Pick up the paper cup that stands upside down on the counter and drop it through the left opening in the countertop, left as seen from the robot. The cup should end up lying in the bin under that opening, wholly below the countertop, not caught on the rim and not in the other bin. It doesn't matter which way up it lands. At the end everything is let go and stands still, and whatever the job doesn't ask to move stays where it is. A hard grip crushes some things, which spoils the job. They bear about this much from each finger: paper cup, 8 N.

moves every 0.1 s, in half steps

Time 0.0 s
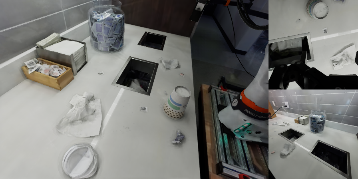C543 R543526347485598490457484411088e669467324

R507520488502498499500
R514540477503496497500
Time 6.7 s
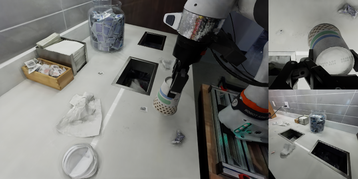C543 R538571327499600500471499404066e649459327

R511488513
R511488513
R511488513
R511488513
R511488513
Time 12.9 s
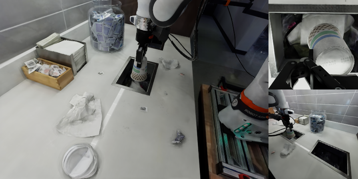C543 R518592394502600500472500404066e606461350

R494518498
R497516497
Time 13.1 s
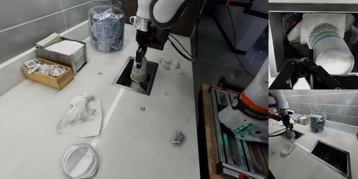C543 R518593394501600500472500404066e605462350

R497510497
R497504497
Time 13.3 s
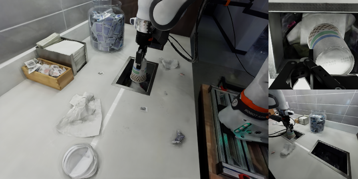C543 R518594394501600500472500404066e605462350

R497500497
R497498497
R497498497
R497500497
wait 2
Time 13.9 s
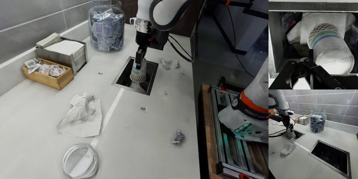C543 R518594394500600500472500404066e605462350

R499500498500500500522
R499500498500500500522
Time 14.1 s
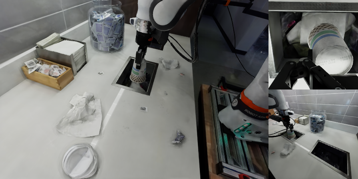C543 R518594394500600500472500404073e605462350

R499500498500500500519
R500500500500500500511
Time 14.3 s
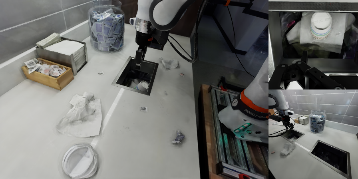C543 R518594394500600500472500404087e605462350

hold
hold
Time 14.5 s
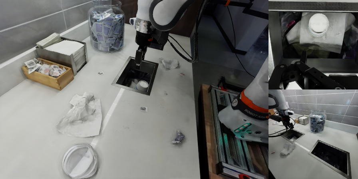C543 R518594394500600500472500404088e605462350

hold
hold
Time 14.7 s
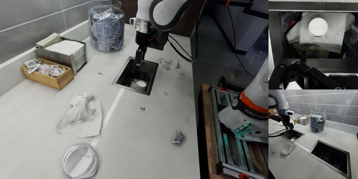C543 R518594394500600500472500404088e605462350

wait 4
R500472500
R501444498
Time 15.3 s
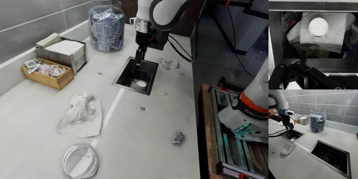C543 R517594394500600501472500404088e605462350

R501398498
R505360497
